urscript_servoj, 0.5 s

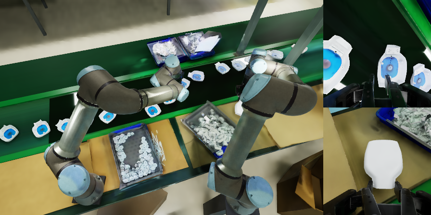R joints 70 -54 80 -93 -96 -11, 585 -482 64, -42 6 -91, 13 99 0, 45. L joints 47 -46 78 -143 -88 77, 689 -69 63, 28 -22 -94, 82 -45 35, 24. Camera -156 17 1065, 54 2 -84, 5 -100 1
servoj([1.2268, -0.9352, 1.3996, -1.6197, -1.6702, -0.1885]) # right
rq_move(125) # right
servoj([0.8134, -0.7976, 1.3584, -2.4936, -1.5441, 1.3470]) # left
rq_move(185) # left

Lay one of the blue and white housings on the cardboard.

servoj([1.2277, -0.9155, 1.4064, -1.6439, -1.6728, -0.1804]) # right
rq_move(242) # right
servoj([0.8109, -0.7625, 1.3472, -2.5157, -1.5427, 1.3439]) # left
rq_move(186) # left
